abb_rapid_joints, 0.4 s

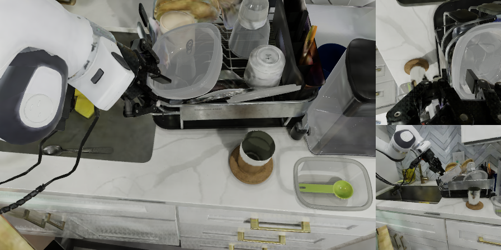R joints -17 -22 18 -142 -20 151 76, 546 -11 438, 49 -26 -83, 78 56 29, 37. Camera 313 -261 963, 35 29 -89, 64 -77 1
MoveAbsJ [-16.7,-22.4,18.4,-142.3,-20.0,151.1,75.9], vmax, fine, tool0;
g_MoveTo 36.5;

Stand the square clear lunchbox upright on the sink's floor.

MoveAbsJ [-19.6,-16.9,20.2,-140.6,-24.1,154.0,78.7], vmax, fine, tool0;
g_MoveTo 0.0;
